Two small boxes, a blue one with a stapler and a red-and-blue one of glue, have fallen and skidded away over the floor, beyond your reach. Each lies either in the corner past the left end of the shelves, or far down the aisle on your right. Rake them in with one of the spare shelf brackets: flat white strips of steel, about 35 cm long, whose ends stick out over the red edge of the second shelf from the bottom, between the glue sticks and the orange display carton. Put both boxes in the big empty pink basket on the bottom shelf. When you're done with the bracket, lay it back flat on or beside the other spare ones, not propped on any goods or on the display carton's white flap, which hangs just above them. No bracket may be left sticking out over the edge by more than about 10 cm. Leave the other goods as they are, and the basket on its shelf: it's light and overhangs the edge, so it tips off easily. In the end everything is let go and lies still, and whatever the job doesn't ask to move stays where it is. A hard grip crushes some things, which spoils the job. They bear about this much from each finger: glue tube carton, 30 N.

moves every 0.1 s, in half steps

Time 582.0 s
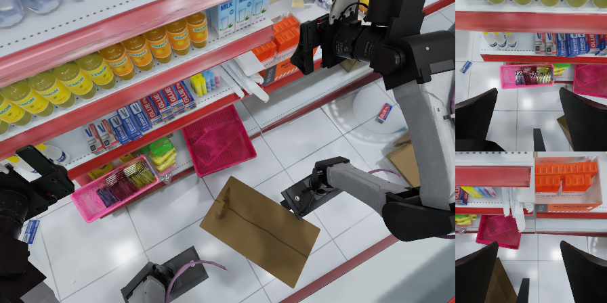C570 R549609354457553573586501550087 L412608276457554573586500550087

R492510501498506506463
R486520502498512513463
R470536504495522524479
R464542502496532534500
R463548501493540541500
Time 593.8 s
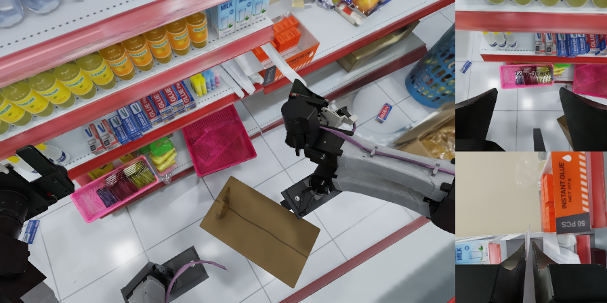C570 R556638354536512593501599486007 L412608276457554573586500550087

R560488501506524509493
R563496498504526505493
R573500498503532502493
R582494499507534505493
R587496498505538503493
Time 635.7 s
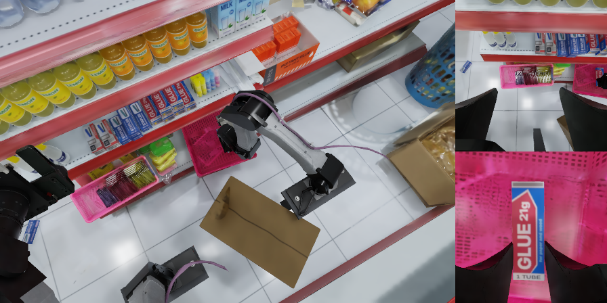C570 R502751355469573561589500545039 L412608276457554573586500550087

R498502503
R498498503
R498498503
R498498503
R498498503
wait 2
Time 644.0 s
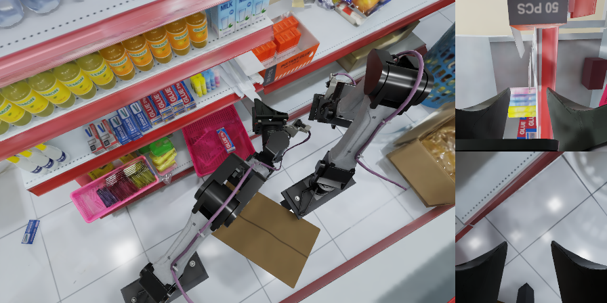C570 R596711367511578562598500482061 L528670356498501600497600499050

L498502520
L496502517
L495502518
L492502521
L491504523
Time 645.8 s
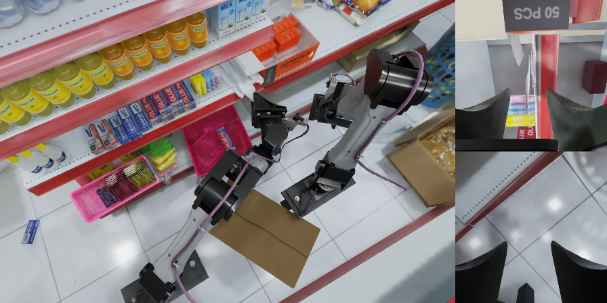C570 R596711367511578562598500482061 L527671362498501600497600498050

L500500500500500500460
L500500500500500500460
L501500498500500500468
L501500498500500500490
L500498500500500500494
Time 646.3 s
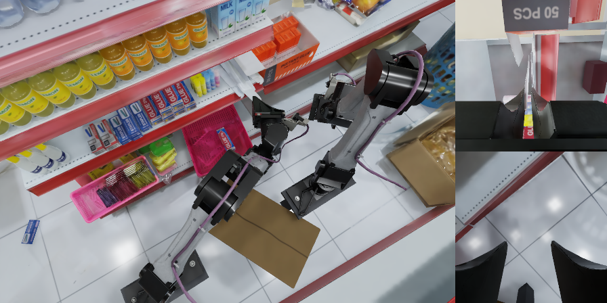C570 R596711367511578562598500482061 L527671362498502600497600498007

L500498500501500498494
L500498500501500498494
L500488500
L500480500
L500480500
L500480500
L501480498
L500480500
L500480500
L500480500
L500480500
L500482500
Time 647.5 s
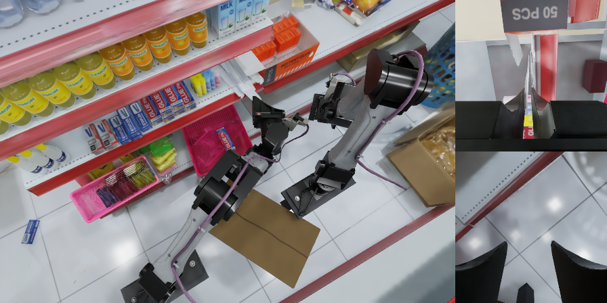C570 R596711367511578562598500482061 L527671362498503600496600497007

L501482498
L501486498
L501490498
L498498499
hold
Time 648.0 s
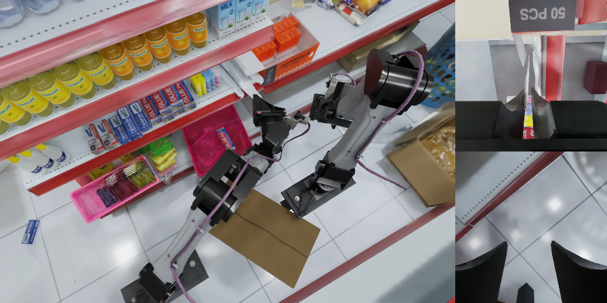C570 R596711367511578562598500482061 L527668362498501600497600499007

hold
hold
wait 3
L505500486
L508502471500502500494
L512490455500504500494
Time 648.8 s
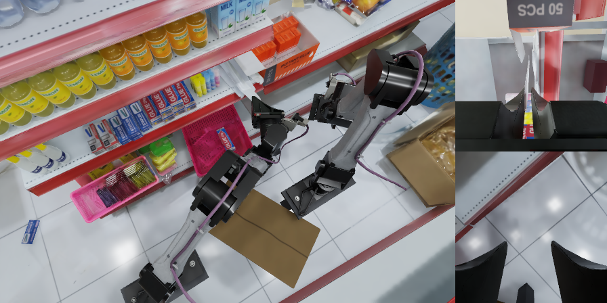C570 R596711367511577562598500482061 L526669361498502600497600498007

L522476445500506500494
L528444432501510498494
L528418426500512497494
L517396421499518492494
L509386421496524488494
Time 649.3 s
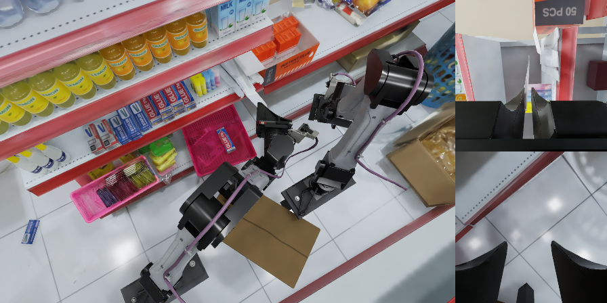C570 R596711367511577562598500482061 L529655346507503600498600497007

L502392418492528484494
L501400415489534480494
L499414411486536475494
L497424410482538473494
L493438412481536472494
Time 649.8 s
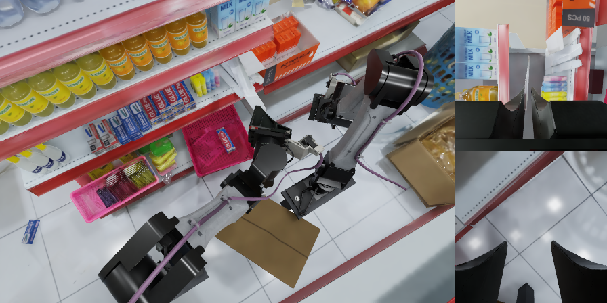C570 R596711367511577562598500482061 L524633329523508597508599489007

L491446415481534472494
L486454412476532471494
L480456407474532472494
L478460416475528470494
L479464429478524472494
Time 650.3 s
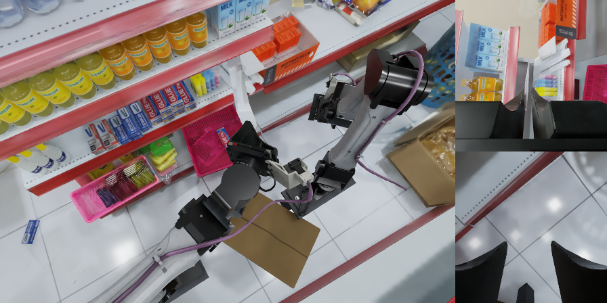C570 R596711367511577562598500482061 L516617308544515588524593472007

L482480438477520477494
L473494444474516482494
L466496444473514483494
L464490447475514483494
L461486448473512483494
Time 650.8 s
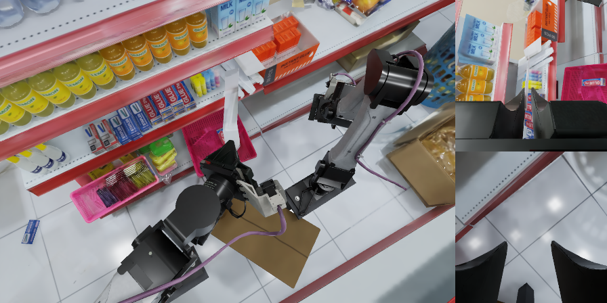C570 R596711367511577562598500482061 L505613294553523582531584456007

L461488448470510484494
L461480451471508482494
L460478452471504482494
L457484453467502484494
L455494456462498485494
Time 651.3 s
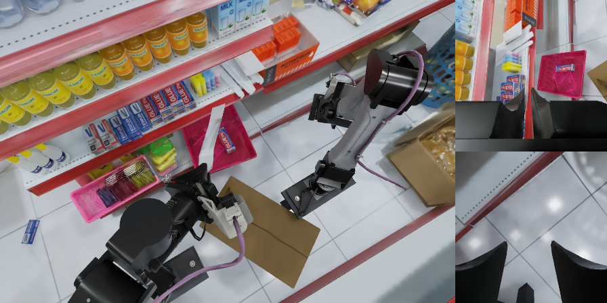C570 R596711367511577562598500482061 L491614282554538576538569439007

L456500459460496487494
L456506462460492487494
L455508463460490487494
L454514468461486490494
L454518472460486491494
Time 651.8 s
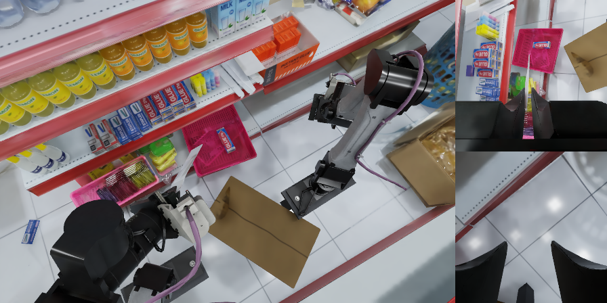C570 R596711367511577562598500482061 L477618271545555570552547429007

L457520482465488495494
L463520491471490496494
L471514496477496498494
L486504502486502500494
L487502508490504500494
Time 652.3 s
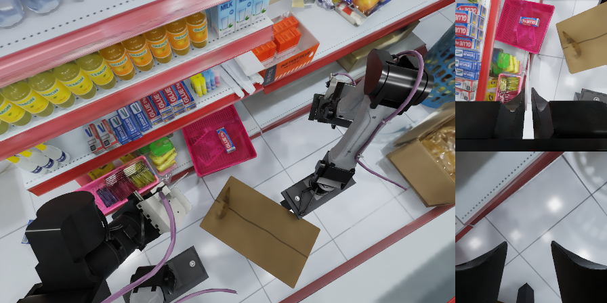C570 R596711367511577562598500482061 L468623267538567564563532429007

L487504505490504500494
L484506506490502500494
L487502508492502501494
L488502506492502501494
L488502506492502501494
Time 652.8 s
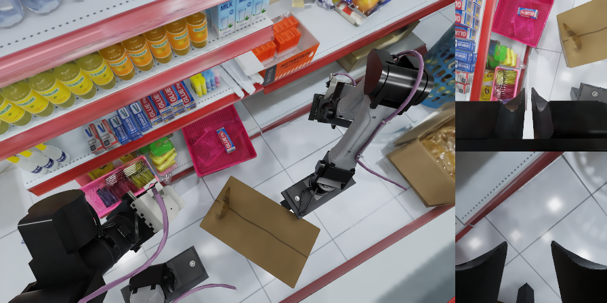C570 R596711367511577562598500482061 L464625266535570562565529430007

L488502506492502501494
L487502508491502499494
L491500509493504500494
L497498510496506499494
L502494511498508499494
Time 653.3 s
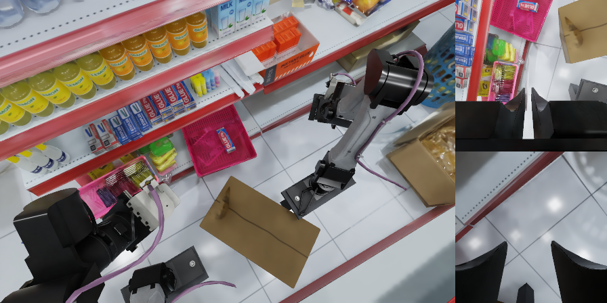C570 R596711367511577562598500482061 L462626265533573560567527430007

L503494510497506498494
L503494510497506498494
L503494510497506498494
L501498508
L502498504
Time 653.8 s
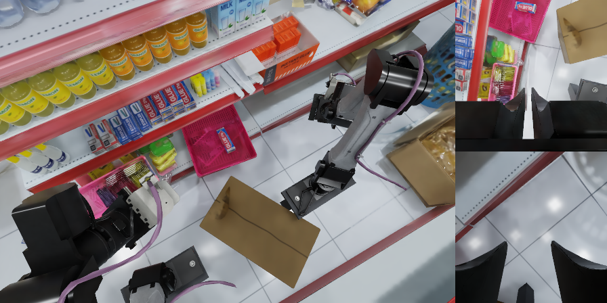C570 R596711367511577562598500482061 L463625266535573558565526429007

hold
hold
L473514493492492501494
L446530486480484503494
L434534485479482505494
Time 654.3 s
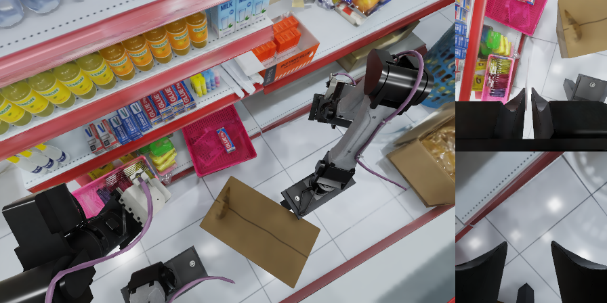C570 R596711367511577562598500482061 L457628264532577555570520432007

L430534488481486506494
L427532485484488508494
L424532486484488508494
L423532485486490510494
L421534481485490511494
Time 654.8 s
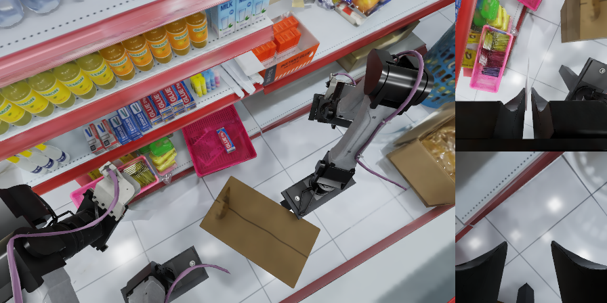C570 R596711367511577562598500482061 L442635262524584549579512440007

L420536478482490512494
L417536476484490513494
L415536474484490513494
L414534476485490511494
L415534474485492511494
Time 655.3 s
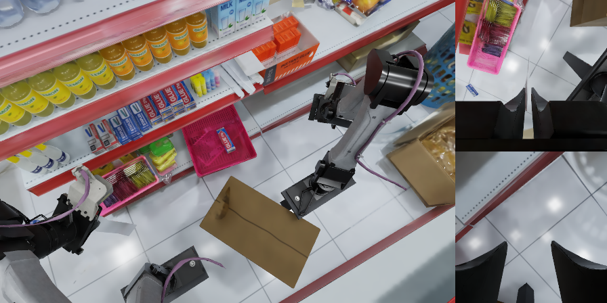C570 R596711367511577562598500482061 L426641258517589542584509447007

L414534473486492512494
L414530473488492514494
L414528473489492512494
L414528473489492512494
L415528474489492512494
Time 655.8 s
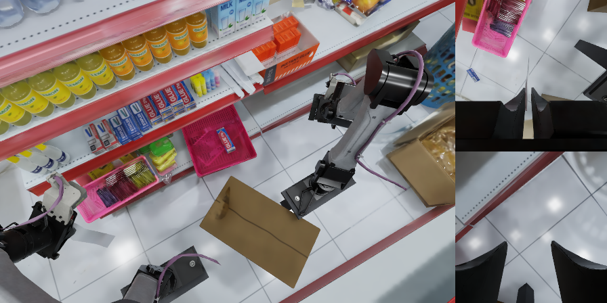C570 R596711367511577562598500482061 L410647254510591539588511453007

L417530476492492511494
L416530477493492510494
L419530477493492510494
L417530478496492509494
L418530481497494510494
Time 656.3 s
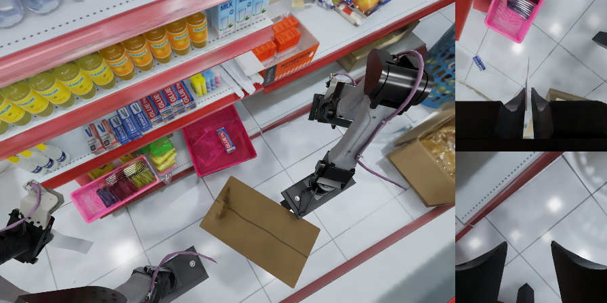C570 R596711367511577562598500482061 L391654251501592538590516459007

L417530483499494509494
L419532487500494507494
L418532488503494507494
L421532491504494508494
L420532495507494507494
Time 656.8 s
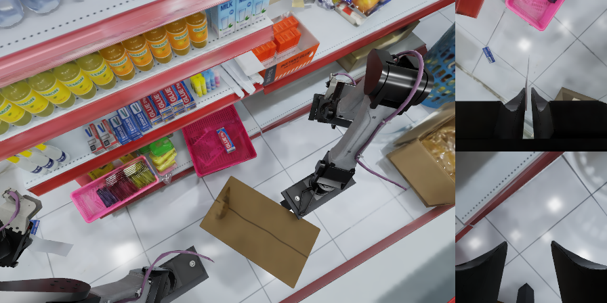C570 R596711367511577562598500482061 L373661248493591540591522464007

L422532499510494507494
L421534501510494507494
L423534502513494506494
L423536502513496506494
L424536503513496506494
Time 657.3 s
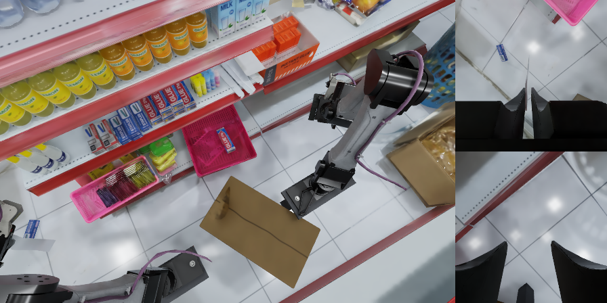C570 R596711367511577562598500482061 L356667248486588546590531470007

L426538504514496508494
L425538506514496508494
L428538505515494506494
L426542504515494506494
L428544505517494504494
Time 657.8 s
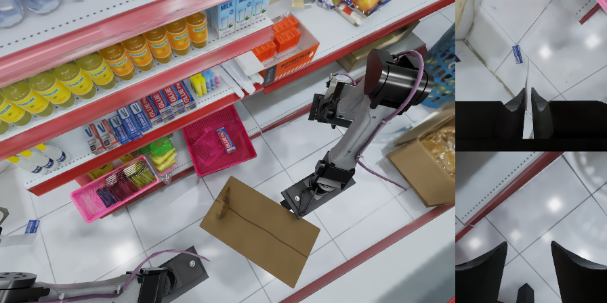C570 R596711367511577562598500482061 L339675248478582553588540475007

L429546504517494504494
L431550505517494504494
L432552503518492505494
L435552505519492504494
L442556503519492501494
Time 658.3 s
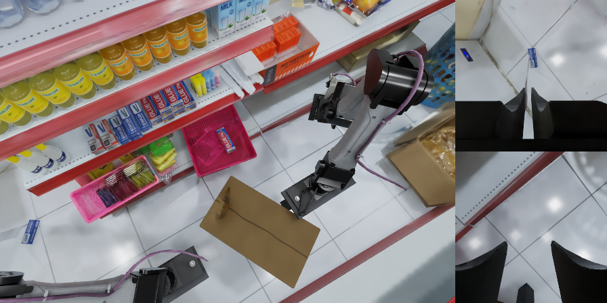C570 R596711367511577562598500482061 L323684249470574560585549481007

L449554503517492500494
L457548502514494500494
L466540503513494499494
L474532502511494498494
L479528502510494497494
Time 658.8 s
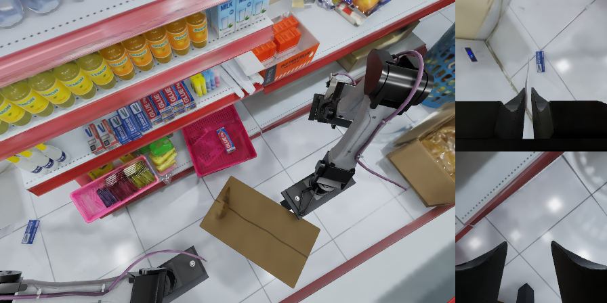C570 R596711367511577562598500482061 L315692249467569564584553486007

L483526500508496499494
L486526500507496497494
L488526499507496497494
L487524501507494497494
L487524501507494497494
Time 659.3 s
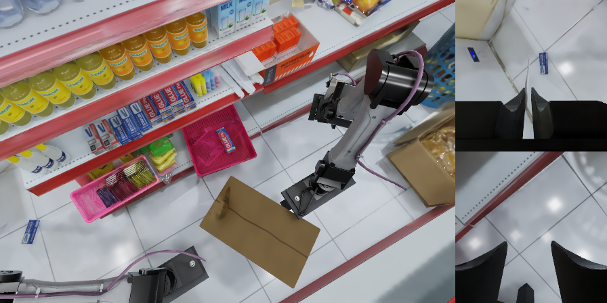C570 R596711367511577562598500482061 L311695249465566566582555489007

L488524499507496497494
L494522498505496496494
L497518498503496495494
L498514499503496495494
L500512500503496495494
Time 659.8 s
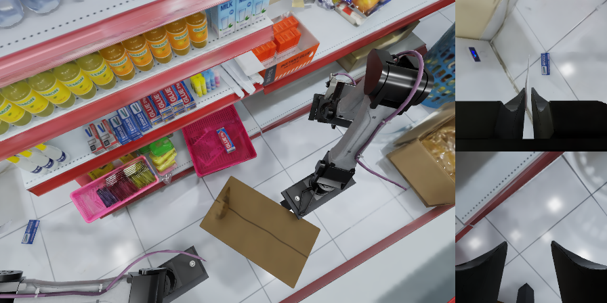C570 R596711367511577562598500482061 L310695249464565567582556490007

L503516500503496495494
L503516500503496495494
L503516500502496494494
L506514499
L503506500
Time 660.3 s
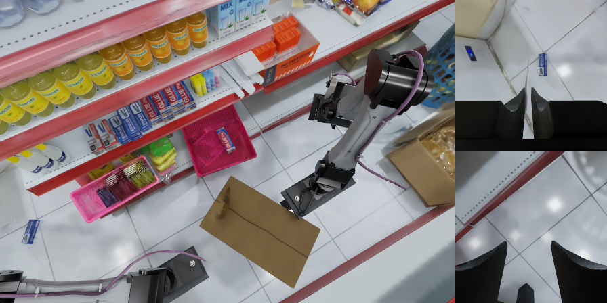C570 R596711367511577562598500482061 L310698249464565567584554492007

hold
hold
hold
L494510491499500504494
L489520480500498510494
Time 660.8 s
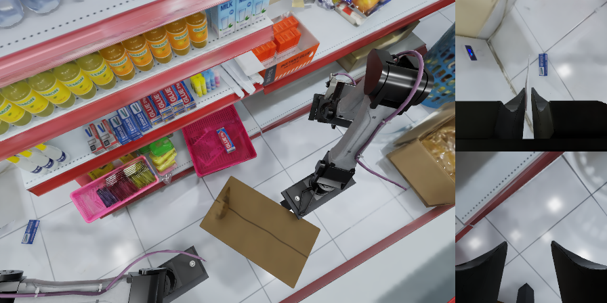C570 R596711367511577562598500482061 L309697248462564567582556492007

L485548470501498513494
L494580464500496507494
L505592472500498500494
L516600487
L516594499
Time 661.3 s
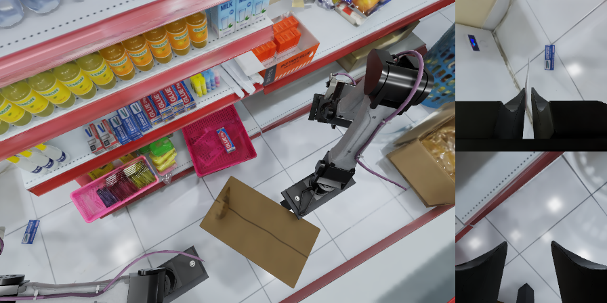C570 R596711367511577562598500482061 L305709242456561566579561496007

L515568503
L522546503
L525520503
L552504500498506499494
L576492497498508496494
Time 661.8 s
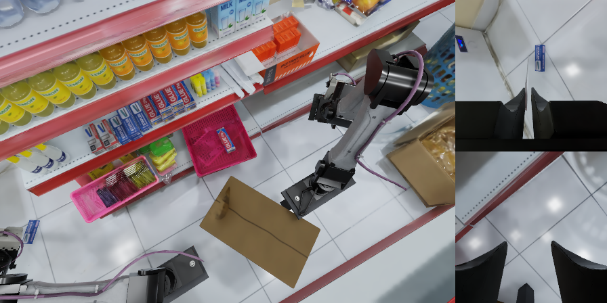C570 R596711367511577562598500482061 L311719242458562566579561494008

L573474498499506494494
L574466496497506493494
L579464495496506492494
L586460492496506492494
L587460491496504492494
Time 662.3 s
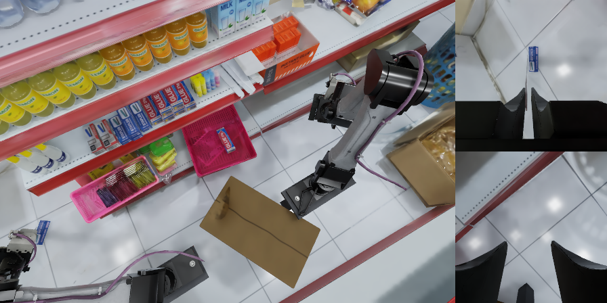C570 R596711367511577562598500482061 L327716241464565567583555491008

L587458491494504491494
L587460491494504491494
L586462492493504493494
L587466491493504493494
L586468490490504493494
